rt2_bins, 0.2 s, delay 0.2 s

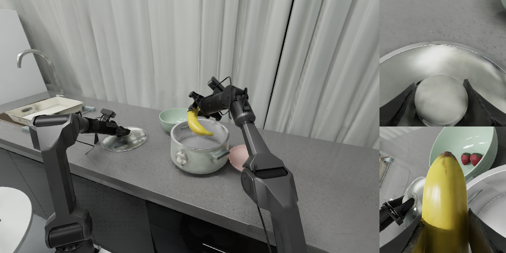R 470 98 218, 42 74 -52, 31 -66 -69, 37. L 464 475 45, 83 -14 -54, -17 -98 -2, 43. Camera -156 -119 517, 81 31 -49, 36 -93 0

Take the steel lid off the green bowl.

0 129 129 109 119 134 128 178 127 127 129 126 128 128 71
